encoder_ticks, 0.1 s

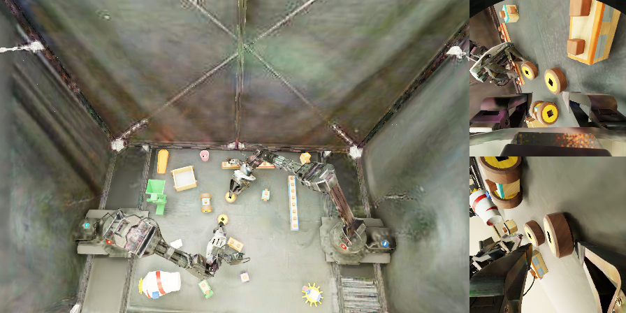R joints -43 43 -7 63 74 -23, 183 10 34, -66 53 -52, 27 -48 -83, 44. L joints -23 29 17 59 74 -35, 25 63 56, 83 -17 -53, -48 28 -83, 44. Camera -219 11 1244, 44 0 -90, 3 -100 2
1561,2540,1969,2761,2893,1792,44,1782,2375,2240,2716,2890,1650,44

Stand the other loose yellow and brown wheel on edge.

1536,2527,1963,2745,2917,1801,45,1782,2375,2240,2716,2890,1650,45
